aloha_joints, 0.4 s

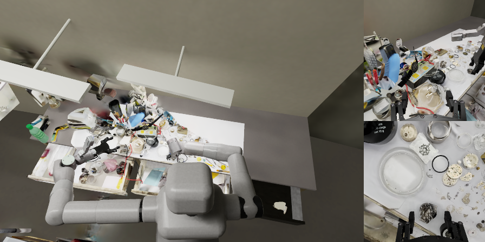R joints 65 3 -89 -78 141 34 -76, 375 82 31, 14 5 -99, 38 -92 1, 53. L joints -5 93 38 -74 -84 -25 -65, 406 428 204, 58 -75 -31, -79 -61 0, 68. Camera -112 37 1357, 50 -1 -87, -3 -100 0
[-0.083, 1.617, 0.671, -1.286, -1.464, -0.432, -1.126, 0.97, 1.137, 0.052, -1.561, -1.361, 2.457, 0.598, -1.324, 0.76]

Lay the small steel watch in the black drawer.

[-0.083, 1.617, 0.671, -1.286, -1.464, -0.432, -1.126, 0.99, 1.132, 0.050, -1.590, -1.350, 2.441, 0.588, -1.286, 0.78]
